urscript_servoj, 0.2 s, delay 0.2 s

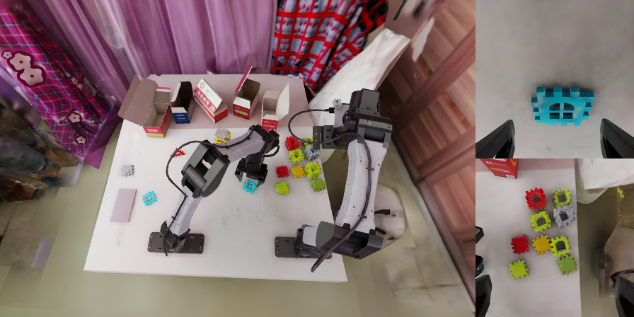R joints -12 78 98 -84 -5 -11, 278 -272 294, 44 1 -90, 2 -100 0, 98. L joints -44 125 97 -76 7 -27, 240 -33 34, -27 8 -96, -28 -96 0, 69. Camera -140 3 944, 47 1 -88, 4 -100 0
servoj([-0.2064, 1.3619, 1.7030, -1.4622, -0.0928, -0.1996]) # right
rq_move(0) # right
servoj([-0.7718, 2.1843, 1.6879, -1.3324, 0.1299, -0.4733]) # left
rq_move(76) # left

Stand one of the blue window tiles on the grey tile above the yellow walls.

servoj([-0.7785, 2.1947, 1.6612, -1.2876, 0.1302, -0.4802]) # left
rq_move(74) # left
